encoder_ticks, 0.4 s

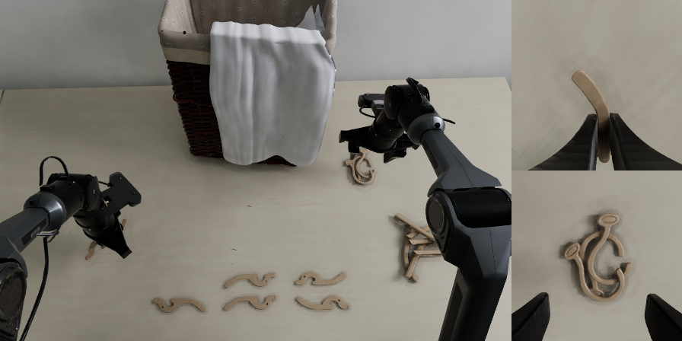R joints 5 126 -101 0 65 9, 458 -263 86, 7 1 -100, -10 -100 -1, 70. L joints -3 99 -49 1 45 43, 274 294 58, 1 0 -100, -71 -70 0, 9. Camera -2 3 855, 48 -1 -88, 0 -100 1
2099,3483,894,2045,2786,2153,70,2012,3171,1493,2060,2557,2538,9

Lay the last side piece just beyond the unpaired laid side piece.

2099,3483,894,2045,2786,2153,70,1846,3119,1577,2061,2522,2563,0
